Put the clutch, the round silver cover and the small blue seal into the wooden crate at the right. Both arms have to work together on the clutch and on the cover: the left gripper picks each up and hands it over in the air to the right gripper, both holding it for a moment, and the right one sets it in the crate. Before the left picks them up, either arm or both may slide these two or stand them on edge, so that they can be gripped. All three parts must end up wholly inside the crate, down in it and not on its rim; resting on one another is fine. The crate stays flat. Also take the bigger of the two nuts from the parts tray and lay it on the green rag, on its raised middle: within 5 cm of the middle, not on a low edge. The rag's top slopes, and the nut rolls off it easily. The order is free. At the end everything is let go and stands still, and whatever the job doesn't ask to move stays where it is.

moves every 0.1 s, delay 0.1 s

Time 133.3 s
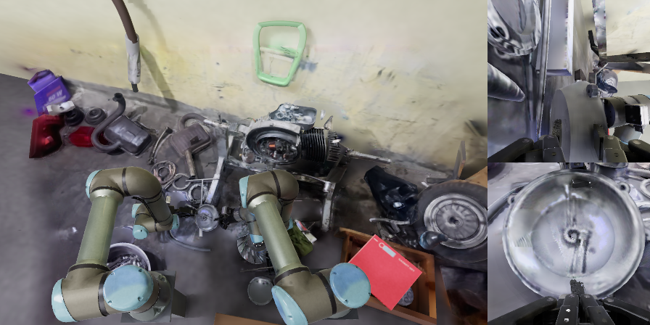C559 R460887384429570508511500599000 L436871389597524506524403492036

L505494501501500502512
L504495502500500502500
L503497502500499503507
L503497502500499504500
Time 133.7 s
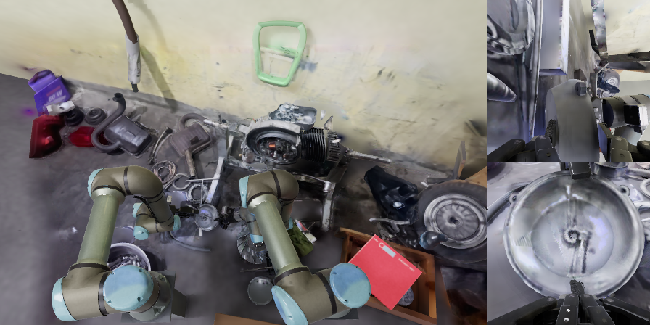C559 R460887384429570508511500599000 L438869389596526507527404492048

L503499501500499508505
L504501499500499511500
L504501502500499514500
L504502502500499514500
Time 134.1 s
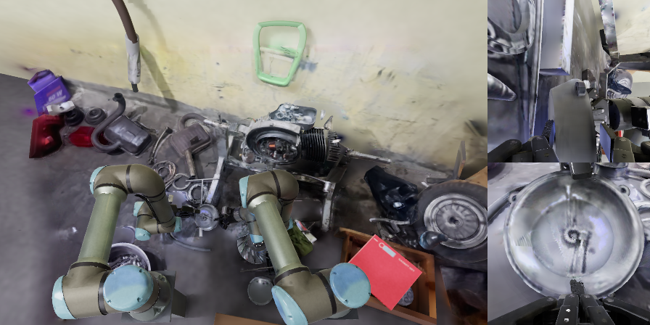C559 R460887384429570508511500599000 L439869389593536508537407493053

L504502502500499514500
L504502502500499513500
L505502501500500511500
L505502501499501510500
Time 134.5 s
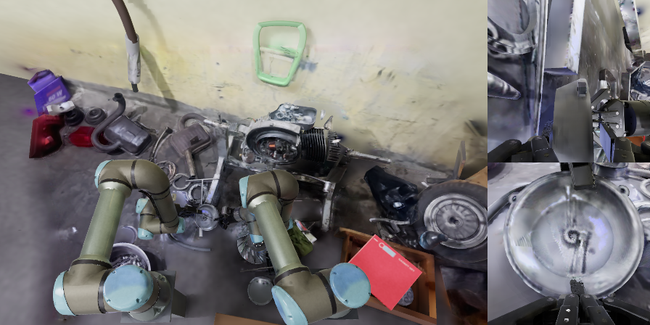C559 R460887384429570508511500599000 L441870389585551508552415494053

L505503499499502507500
L504502499498503506500
L503502499498503503500
L503501500498503502500
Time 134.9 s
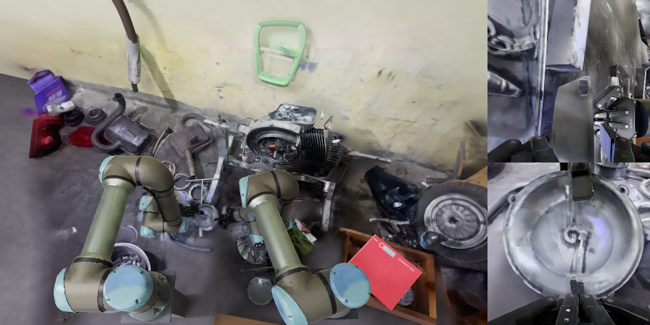C559 R460887384429570508511500599000 L442872388581559505559420495053

L503501499499503501500
L503501499499503500500
L503501499
L502501500499502500500
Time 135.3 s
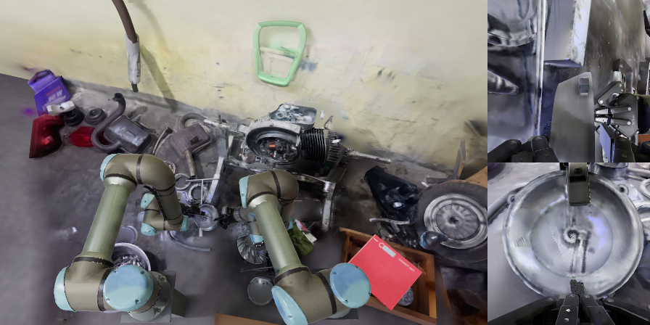C559 R460887384429570508511500599000 L443872387580560501560420494053

L502501499499502501500
L502501499498502501500
L502500500499502500500
L502501500
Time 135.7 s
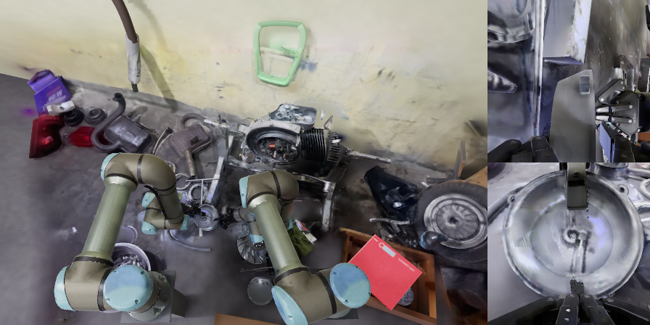C559 R460887384429570508511500599000 L444873386580560498560420495053

L502500501500502500500
L502500500499502500500
L501501499
L501501500499502499500
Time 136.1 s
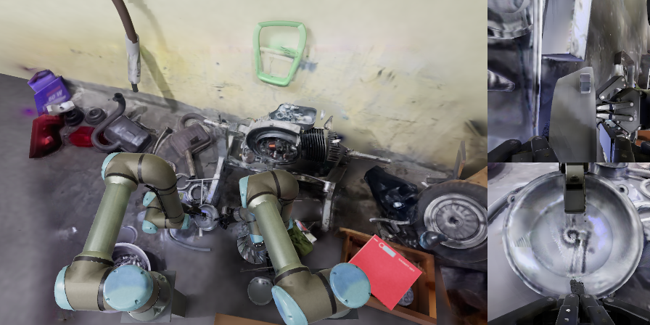C559 R460887384429570508511500599000 L445874386580560495560420494053

L501501501
L501501500498502498493
L500502500499501498493
L499502500499501497494
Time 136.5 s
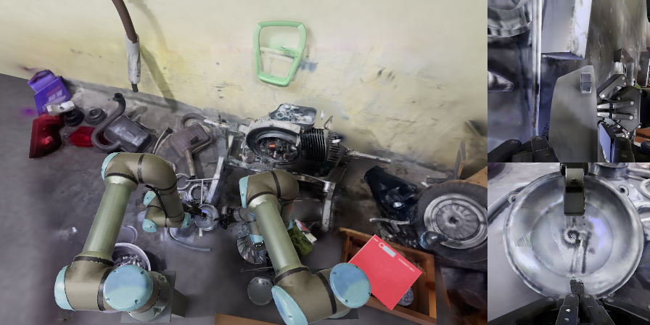C559 R460887384429570508511500599000 L445874385580559493559419494050

L499501500500500498460
L499500500499500499460
L500500500500500500460
L500500500500500500466
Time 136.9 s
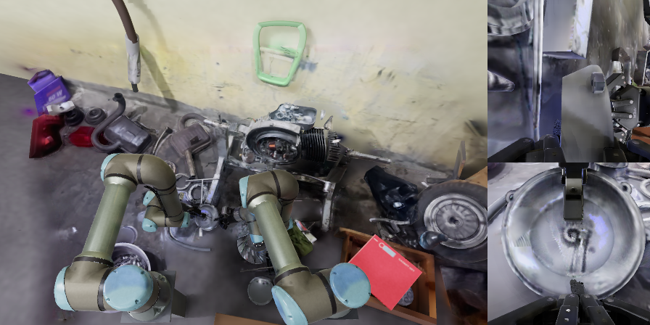C559 R460887384429570508511500599000 L445875385582557492557418494035

L500500501500500500465
L500500501500500500465
hold
hold
